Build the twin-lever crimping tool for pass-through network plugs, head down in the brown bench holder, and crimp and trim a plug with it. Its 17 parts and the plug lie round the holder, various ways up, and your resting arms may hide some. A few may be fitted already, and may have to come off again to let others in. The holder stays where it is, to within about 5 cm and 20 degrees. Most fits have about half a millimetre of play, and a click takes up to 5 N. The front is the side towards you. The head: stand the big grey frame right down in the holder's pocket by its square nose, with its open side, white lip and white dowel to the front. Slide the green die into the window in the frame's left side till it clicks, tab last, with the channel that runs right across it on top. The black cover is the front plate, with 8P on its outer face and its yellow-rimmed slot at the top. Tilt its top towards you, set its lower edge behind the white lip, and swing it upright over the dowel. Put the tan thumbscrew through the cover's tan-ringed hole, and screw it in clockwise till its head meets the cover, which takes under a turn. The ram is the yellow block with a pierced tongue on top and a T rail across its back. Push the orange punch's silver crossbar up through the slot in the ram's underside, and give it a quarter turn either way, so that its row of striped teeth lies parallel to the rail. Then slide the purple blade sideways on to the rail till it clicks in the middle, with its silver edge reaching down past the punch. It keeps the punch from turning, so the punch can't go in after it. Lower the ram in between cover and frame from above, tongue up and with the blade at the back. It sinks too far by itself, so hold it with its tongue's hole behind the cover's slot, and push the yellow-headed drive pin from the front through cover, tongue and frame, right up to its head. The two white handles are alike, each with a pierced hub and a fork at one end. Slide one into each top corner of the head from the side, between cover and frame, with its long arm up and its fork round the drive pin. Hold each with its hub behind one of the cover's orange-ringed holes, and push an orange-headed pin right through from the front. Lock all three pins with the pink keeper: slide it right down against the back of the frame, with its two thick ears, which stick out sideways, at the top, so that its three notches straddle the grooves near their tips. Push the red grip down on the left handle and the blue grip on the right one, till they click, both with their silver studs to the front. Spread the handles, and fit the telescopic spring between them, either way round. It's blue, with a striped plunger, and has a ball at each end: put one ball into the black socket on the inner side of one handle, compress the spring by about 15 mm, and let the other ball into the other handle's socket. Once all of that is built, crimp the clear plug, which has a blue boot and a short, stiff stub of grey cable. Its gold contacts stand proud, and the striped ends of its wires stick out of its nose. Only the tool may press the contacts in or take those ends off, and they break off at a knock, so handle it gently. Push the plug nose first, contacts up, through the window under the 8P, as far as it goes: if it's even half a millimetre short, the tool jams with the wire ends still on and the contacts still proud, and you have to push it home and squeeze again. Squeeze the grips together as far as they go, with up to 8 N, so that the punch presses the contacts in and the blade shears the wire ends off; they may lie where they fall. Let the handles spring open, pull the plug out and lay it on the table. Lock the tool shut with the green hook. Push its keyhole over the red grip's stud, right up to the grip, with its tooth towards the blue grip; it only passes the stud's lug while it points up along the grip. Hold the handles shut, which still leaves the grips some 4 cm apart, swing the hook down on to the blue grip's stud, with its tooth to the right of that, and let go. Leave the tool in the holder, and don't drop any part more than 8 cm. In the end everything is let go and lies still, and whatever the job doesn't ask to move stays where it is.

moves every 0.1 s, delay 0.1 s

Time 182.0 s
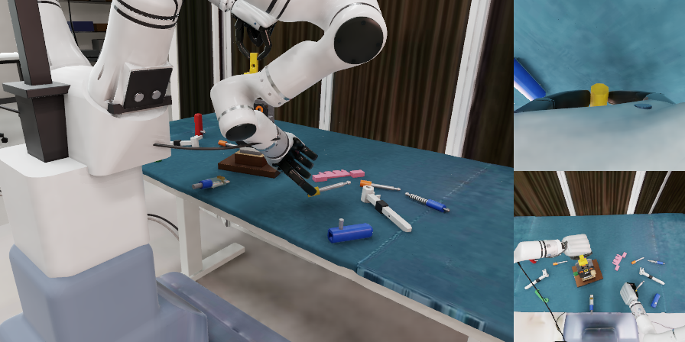C520 R533588441548585477500526597016e535504382 L502524510497600499591502458017e417439500

R510496511495499494490
R510496511495499494490
R508495511496499494490e498500511
R508495509496499494490e498501508
R507495508496500495490
